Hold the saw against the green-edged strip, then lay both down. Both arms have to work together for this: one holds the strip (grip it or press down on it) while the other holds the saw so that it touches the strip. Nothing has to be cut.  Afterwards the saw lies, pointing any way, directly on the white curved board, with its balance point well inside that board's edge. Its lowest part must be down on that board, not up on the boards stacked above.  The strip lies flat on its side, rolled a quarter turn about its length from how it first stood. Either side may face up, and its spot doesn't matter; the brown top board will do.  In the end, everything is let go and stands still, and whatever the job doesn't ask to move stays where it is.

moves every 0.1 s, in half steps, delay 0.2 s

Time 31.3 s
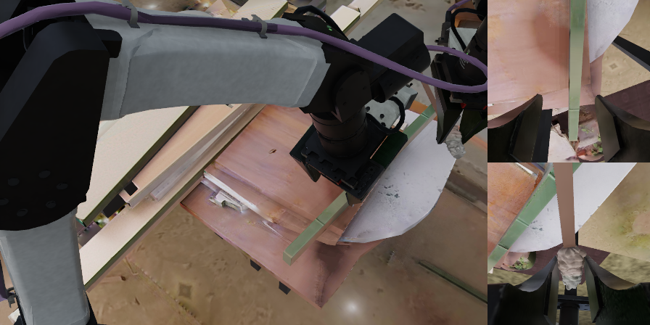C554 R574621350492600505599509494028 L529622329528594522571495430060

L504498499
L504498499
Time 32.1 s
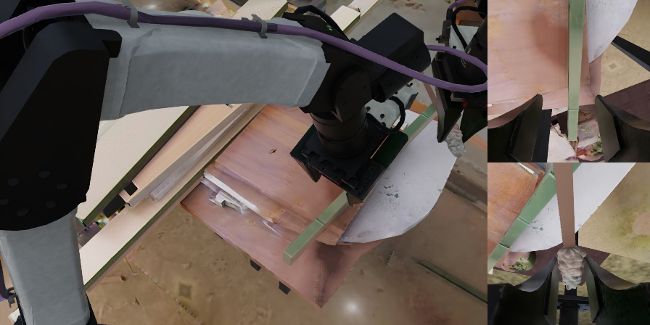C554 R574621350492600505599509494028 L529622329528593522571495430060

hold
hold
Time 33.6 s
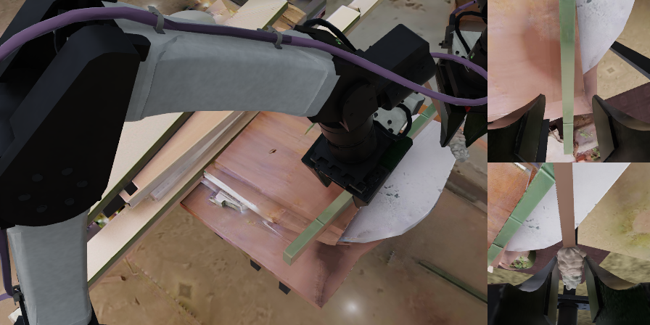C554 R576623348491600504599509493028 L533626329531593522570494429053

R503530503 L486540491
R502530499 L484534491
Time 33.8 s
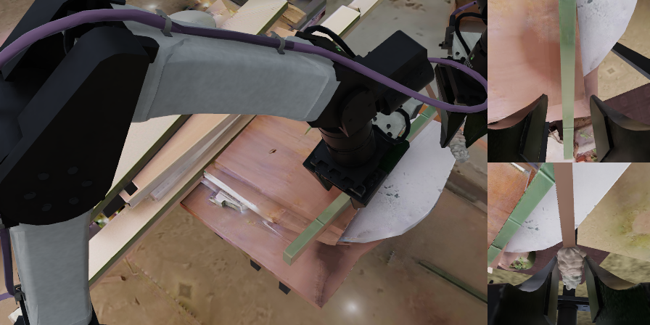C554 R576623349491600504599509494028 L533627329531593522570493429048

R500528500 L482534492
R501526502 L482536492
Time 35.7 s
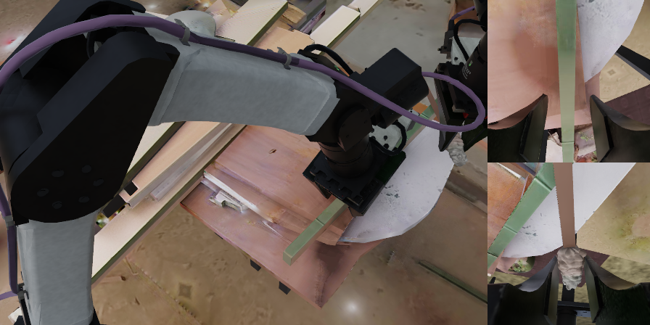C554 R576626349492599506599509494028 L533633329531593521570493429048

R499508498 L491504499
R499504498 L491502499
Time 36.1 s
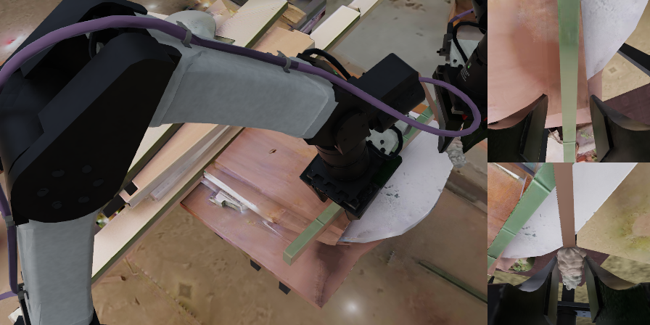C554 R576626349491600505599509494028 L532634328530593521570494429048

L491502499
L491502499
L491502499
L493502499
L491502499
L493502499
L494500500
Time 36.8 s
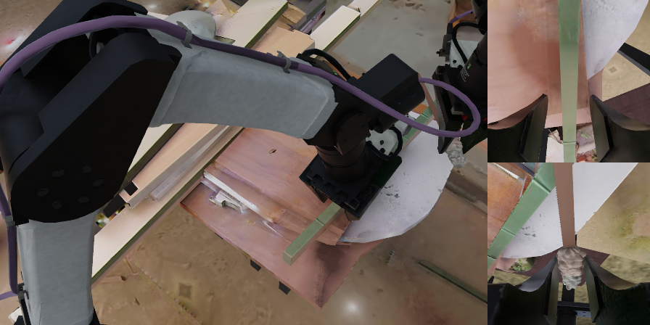C554 R576627349491600505599509494028 L532634328530593521570494429048

L496500500501500502460
L496500500501500502460
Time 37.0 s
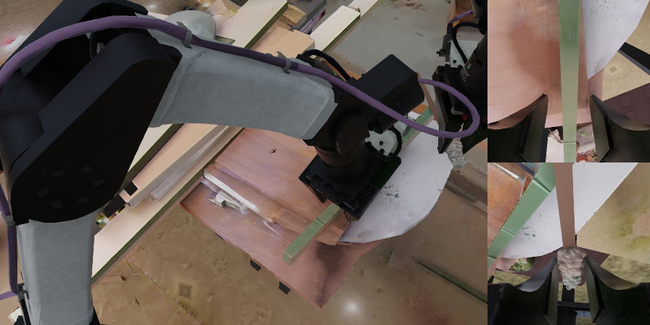C554 R576627349491600505599509494028 L532634328530593521570494429048

L496500500501500502470
L496500500501500502488
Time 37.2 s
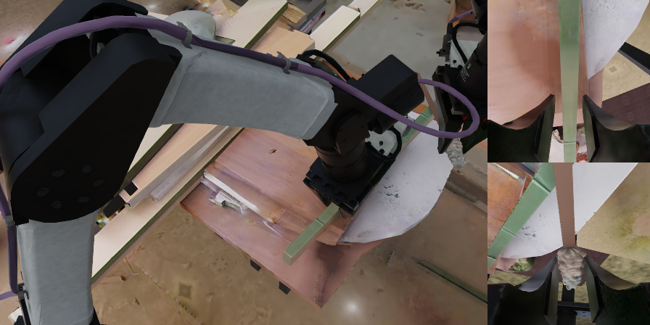C554 R576627349491600505599509494028 L532634328530593521570494429023

L496500500501500502488
L494500500501500502488
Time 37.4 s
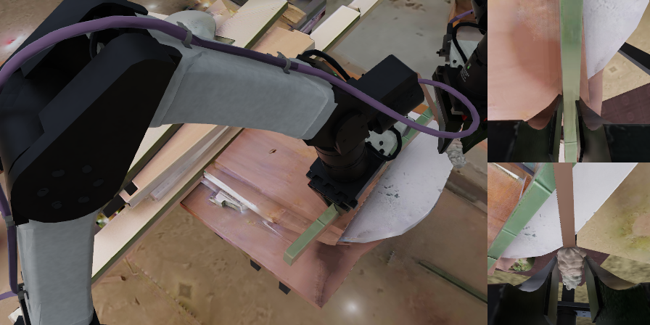C554 R576627349491600505599509494028 L532634328530593521570494429014

R500506500 L496500500
R500512500 L496500500
R500516500 L496500500
R499518503 L494500500
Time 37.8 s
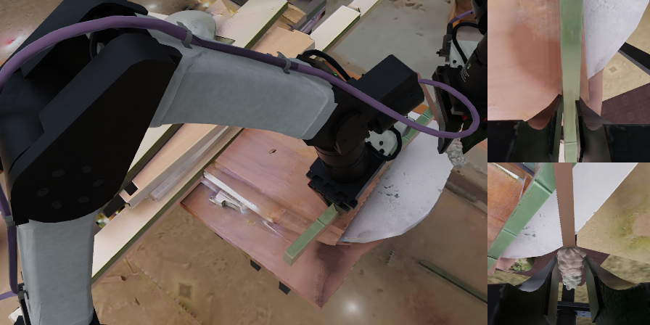C554 R576627349491600505599509494028 L532634328530593521570494429014

R500518504 L496500500
R501518502 L496500500
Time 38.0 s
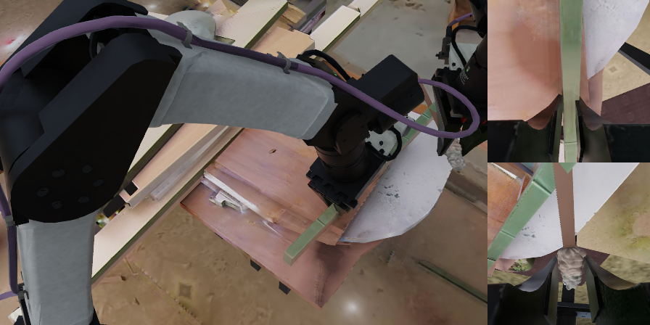C554 R576628349491600505599509494028 L532634328530593521570494429014

R500518500 L496500500
R499520498 L496500500
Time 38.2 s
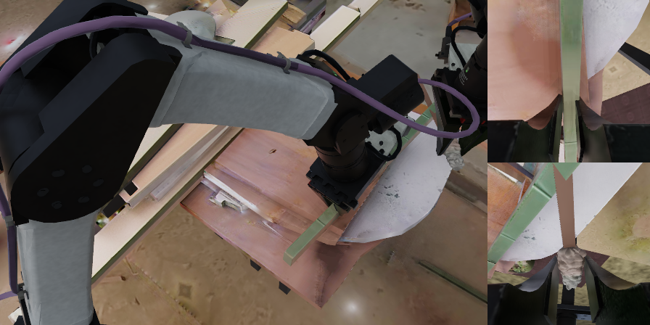C554 R576628349491599506599509494028 L532634328530593521570494429014

R500520496 L496500500
R500520496 L496500500
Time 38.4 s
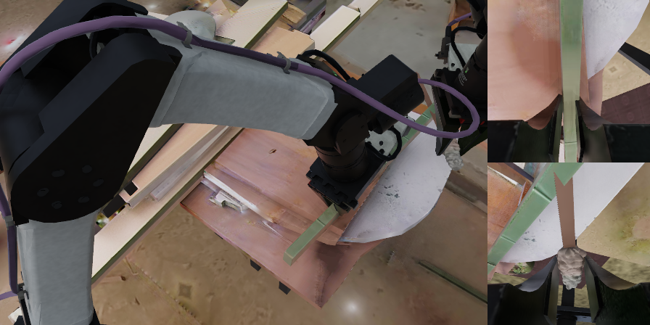C554 R576629349491599506599509494028 L532634328530593521570494429014

R500518494 L496500500
R500516494
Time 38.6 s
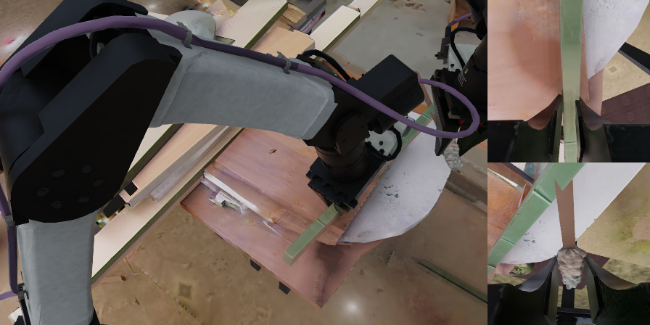C554 R576629350491599507599509494028 L532634328530593521570494429014

R500516494
R500514494
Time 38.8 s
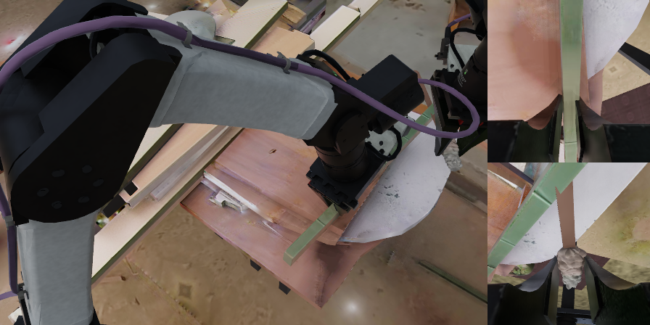C554 R576629350491599507599509494028 L532634328530593521570494429014

R500514494
R500514494
R500514494
R500514494
R500512494
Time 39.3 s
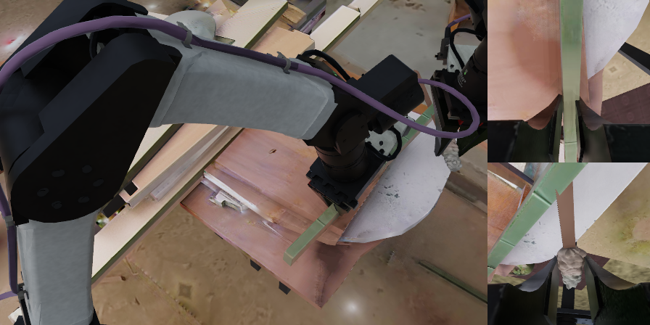C554 R576630350491599507599509494028 L532634328530593521570494429014

R500510494
R500506494
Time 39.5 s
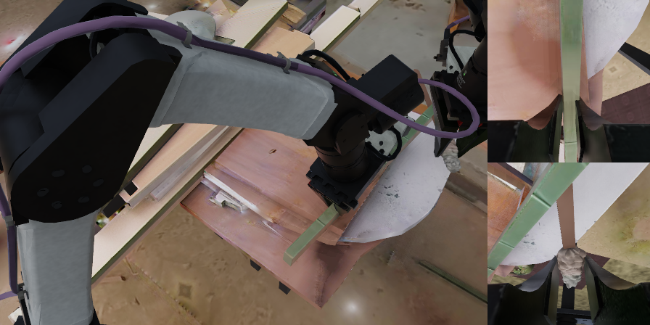C554 R576630350491599506599509494028 L532634328530593521570494429014

R500502494
R500500494
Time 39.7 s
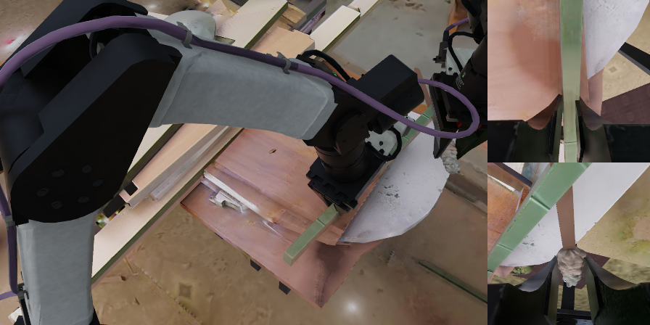C554 R576631350491599506599509494028 L532634328530593521570494429014

R500500494
R500500494
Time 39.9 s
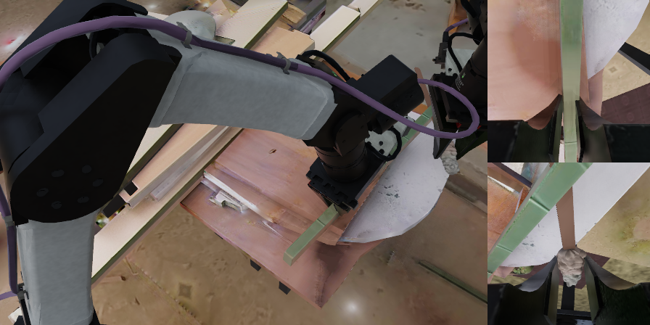C554 R576631350491599506599509494028 L532634328530593521570494429014

R500500494
R500500494
R500498494
R500498494
R500498494
R500498496
R500498496
R500498496
R500498496
R500498496
R500498496
R500498496
R500498496
R500498496
R499498496
R499498496
R499486496497504499490
R496476495
R492460497499516498490
R490442502504526499490
R485448510509540496490 L500500500497500497490
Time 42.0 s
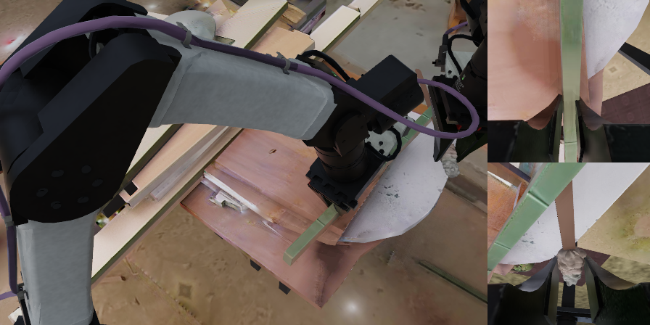C554 R576631348491600503599510493028 L532634328530593521570494429014

R483454517513548495490 L500500500493498494490
R478460522517552493490 L500500500487498488490
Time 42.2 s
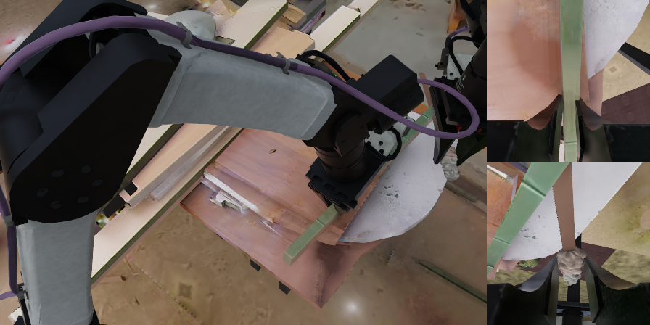C554 R575631346490600500599510487028 L532634328530593521570494429014

R478466520519554493490 L501498502482498481490
R477472522520556492490 L501498504472496472490
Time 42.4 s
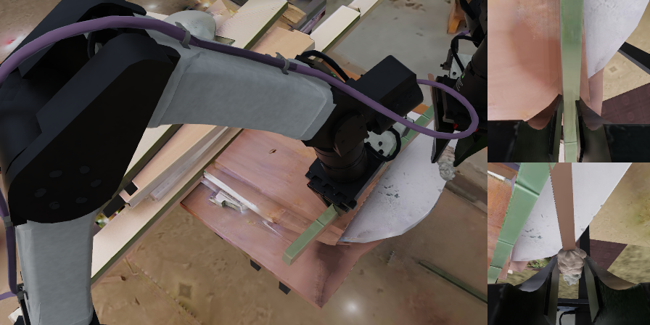C554 R574630346491600500597509479028 L531634328530593521570494429014

R478474532524558490490 L502498506467496466490
R483486537526556490490 L504498505463494461490
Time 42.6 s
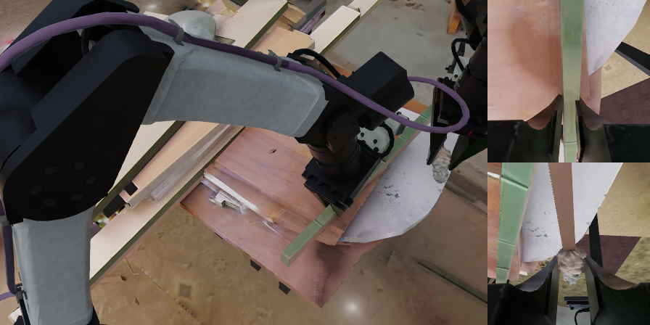C554 R572630344492600499593507464028 L531634328534593516570487429014

R486496540528554489490 L506498504462494459490
R494510545529546491490 L508498503461496457490
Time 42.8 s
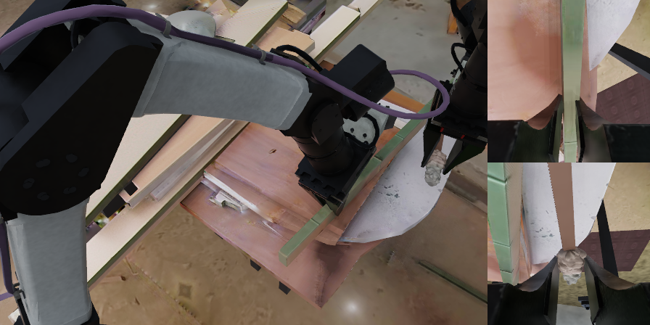C554 R569631343493600499588505452028 L530634328540591509569476432014

R499518552530536490490 L510500503461496457490
R503506557531524492490 L512500502470498469490
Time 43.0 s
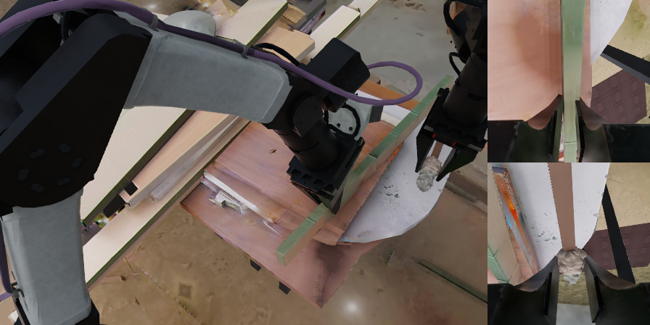C554 R568633341495600498582503442028 L529634328548587501567464436014

R506506558531518492490 L514500503470498469490
R505508556529514493490 L516502502469498465490
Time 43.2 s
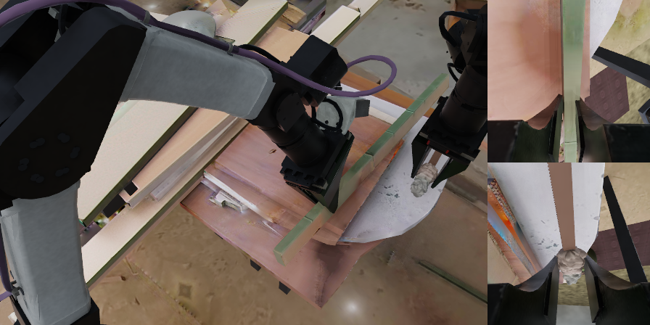C554 R568636341496600499577502436028 L528634329556583494564452440014

R505504550526510494490 L519504503472498468490
R504506548523508493490 L519504505471496464490
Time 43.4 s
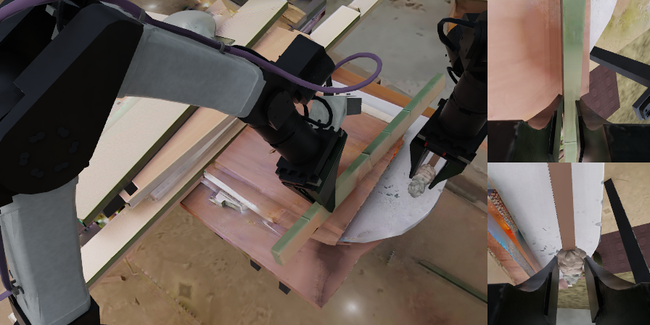C554 R568638342497600501575503434028 L528633328559581492563448442014

R504506548523506493490 L519502505469496465490
R504506543521504494490 L519504505475496469490
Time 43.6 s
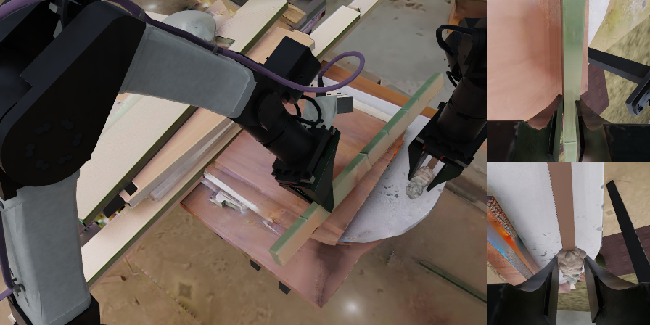C554 R568640342498600503573504432028 L527633329565574486559439447014

R503508540519504494490 L518504508476498473490
R504508542517504495490 L517504506479498474490
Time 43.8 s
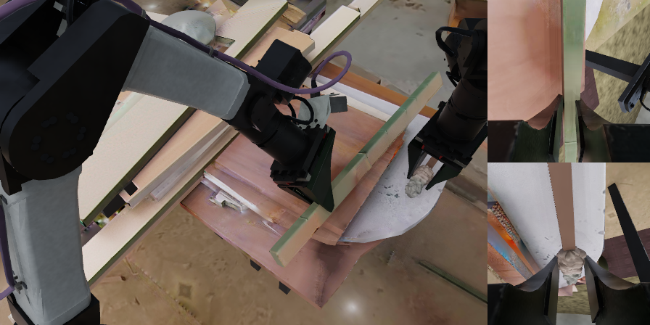C554 R568640343498600504572504431028 L528633328570569482555432452014

R503510540517502495490 L516506507479498474490
R503512540517502495490 L514506507479498474490
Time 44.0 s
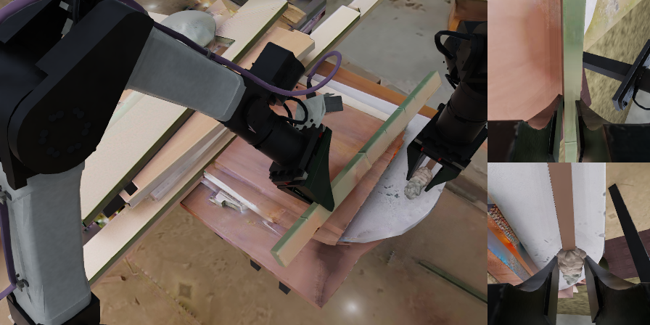C554 R568641343498600505572505431028 L528633328574565480552427456014

R502512538517502495490 L512506508480498476490
R503506540517502495490 L512506508486498480490
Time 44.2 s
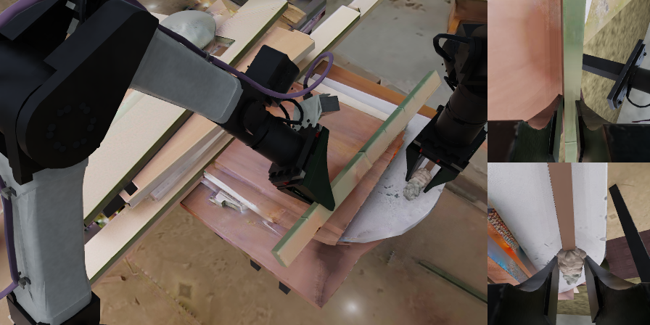C554 R568643343498600505572505430028 L528633328577560478549423459014

R503502540517502495490 L512506508490498487490
R502500538517502495490 L512506508494500490490
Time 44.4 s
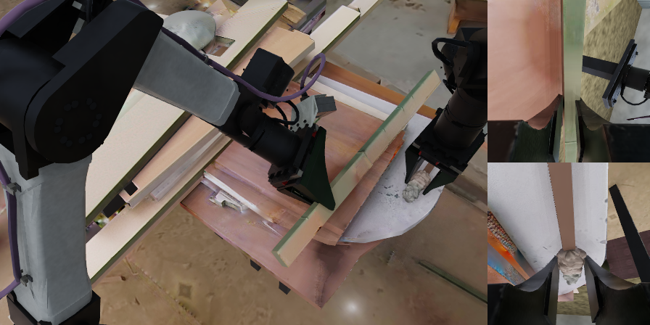C554 R568644343498600505572504430028 L528633329580556476545419463014

R504500537516502496490 L510506509494500491490
R503500535516502496490 L510506509494500491490
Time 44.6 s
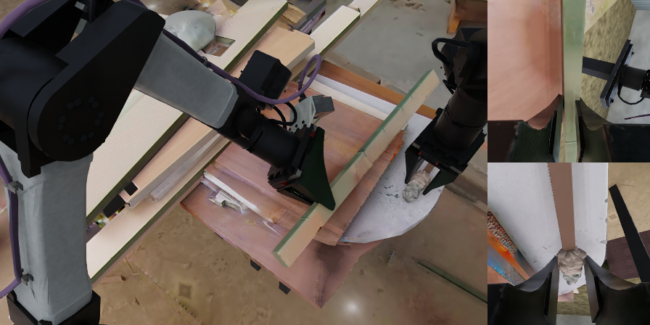C554 R568644343498600505572504430028 L528633328581554476544418464014

R501500536516502496490 L510506509495500493490
R502500538517502495490 L510506509495500493490
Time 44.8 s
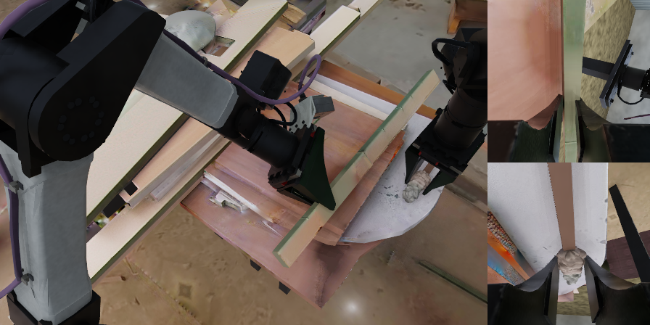C554 R568644343498600505572504430028 L528633328581554476544418464014

R502500538517502495490 L510506509495500493490
R503500535516502496490 L510506509495500493490
R502500538516502496490 L510506509495500493490
R502498538516502496490 L510506509497500493490
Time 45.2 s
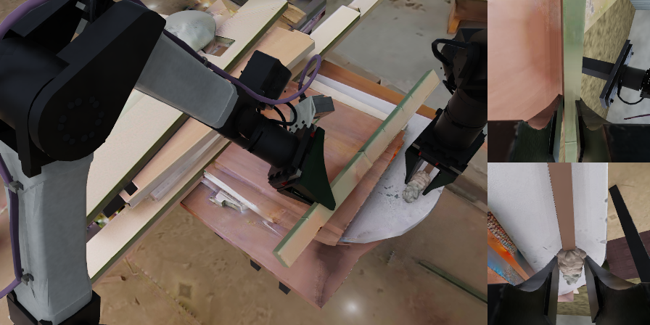C554 R568644343499600505572504430028 L528633328581554475544417465014

R502498538516502496490 L507506508
R502498538517502495490 L506506509
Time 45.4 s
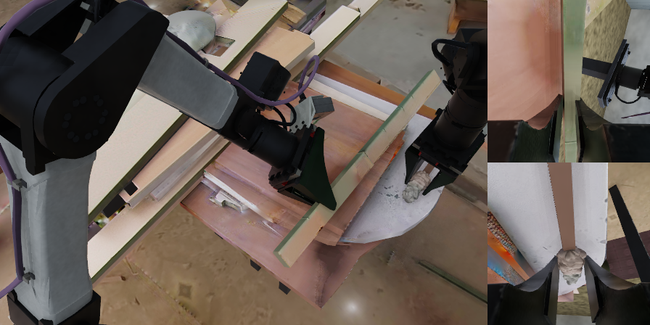C554 R568644343499600505572504430028 L529633328582551474542416466014

R503498540517502495490 L504506509
R502498538517502495490 L504506509
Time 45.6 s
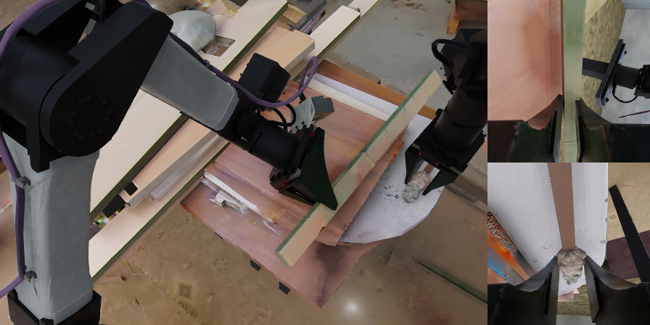C554 R568644343499600505572504430028 L529633328583549473541415467014

R502498538516502496490 L504506509
R502498538516502496490 L504506509
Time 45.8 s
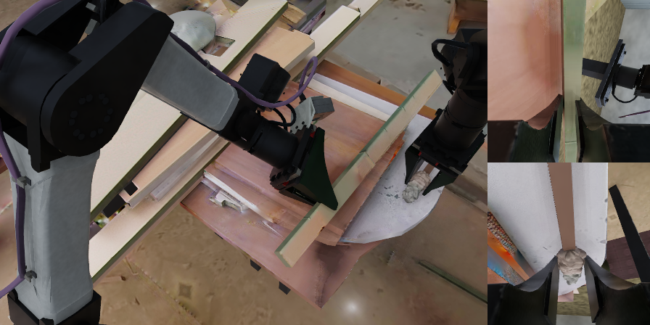C554 R568644343499600505572504430028 L529633328583549473540414468014

R502498538516502496490 L504506509
R502498538517502495490 L504506509
R502498538517502495490 L503506507
R503498535516502496490 L501506508
R503498533516502496490 L501506508
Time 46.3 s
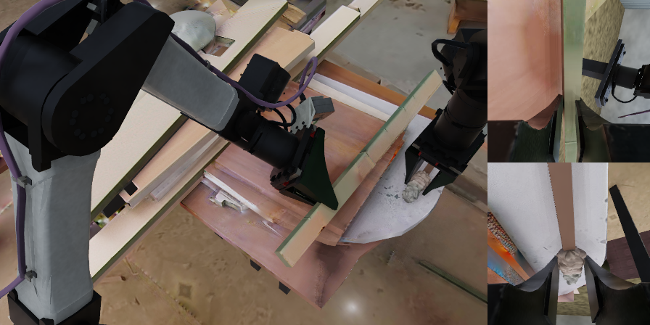C554 R568644343499600505571505430028 L529633328583549473540414468014

R503498533516500496490 L501506508
R503498533516500496490 L501506508
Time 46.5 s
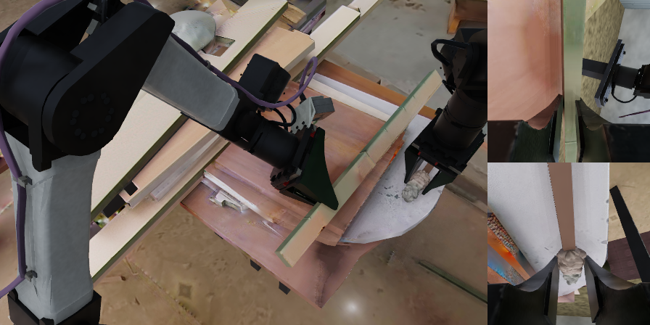C554 R568644344499600506571505430028 L530633328583549473540414468014

R503498533514500497490 L501506508
R504498531514500497490 L501506508
R502498532514500497490 L501506508505498502490
R502498532514500497514 L500504506505498502522
R504498531514500497514 L502502506505498502522
R504498531514500497513 L500498506506498504519
R503496529513500495500 L495508509508496510500
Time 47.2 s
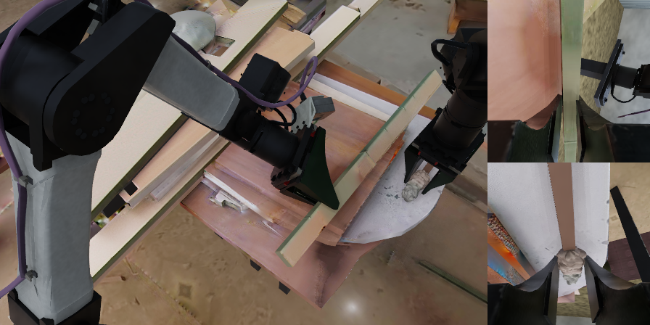C554 R568644344499600506571505430034 L530632328584547472538413469024

R502484527513500495500 L485504510508496510500
R503472525513500495500 L475500514508496510500
